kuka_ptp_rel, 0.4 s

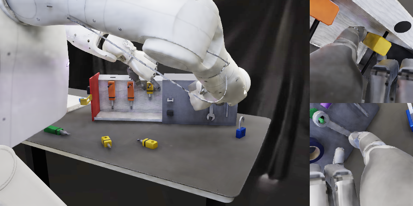R joints 35 -76 38 79 124 -43 -24, 490 -408 114, 96 -2 -30, 1 -100 9, 20, tips -42 -85 195, -38 -109 193, -23 -77 97, -3 -80 91, 15 -86 82. L joints 88 2 -21 61 -148 12 9, 540 -141 120, 64 17 -75, 25 -97 -1, 34, tips -44 78 198, -42 118 198, -20 77 100, 0 78 93, 19 82 85. Camera -416 -695 397, 84 46 -29, 48 -87 0

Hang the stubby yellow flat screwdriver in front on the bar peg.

R: GRIP(22.2)
L: GRIP(0.0)
L: SET_thumb({thumb_x 2.9, thumb_y 5.8, thumb_z -2.2})
L: SET_index({index_x 1.6, index_y -4.6, index_z -1.5})
